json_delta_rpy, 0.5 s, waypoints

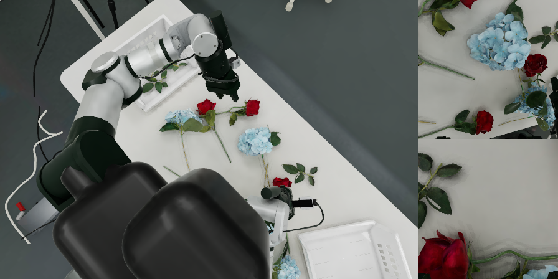R 325 -245 122, 42 -35 -84, -63 -78 0, 82. L 401 187 300, -3 -53 -84, 32 -81 50, 50. Camera 153 20 1056, 13 13 -98, 72 -69 0

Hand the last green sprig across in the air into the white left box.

{"right": {"position": {"x": 31.4, "y": 9.0, "z": 1.2}, "rotation": {"roll": -0.1, "pitch": -0.1, "yaw": 3.2}, "grip": 0.96}, "left": {"position": {"x": 0.5, "y": -2.9, "z": 0.0}, "rotation": {"roll": -0.3, "pitch": 0.2, "yaw": -0.3}, "grip": 0.57}}
